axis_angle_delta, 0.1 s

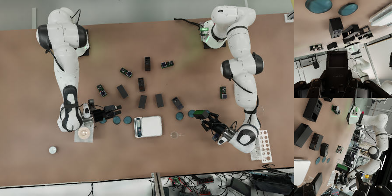R 507 -193 270, -21 94 -27, -37 17 91, 69. L 576 327 171, -65 -73 -23, 67 -68 28, 41. Camera 584 -39 1525, -11 1 -99, 7 100 0

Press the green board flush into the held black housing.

right position: 0.1 -1.8 1.2; rotation: 0.58 0.68 -0.45 11.0; gripper: 6.8
left position: -0.7 5.1 -3.1; rotation: 0.85 -0.16 -0.50 10.9; gripper: 0.1
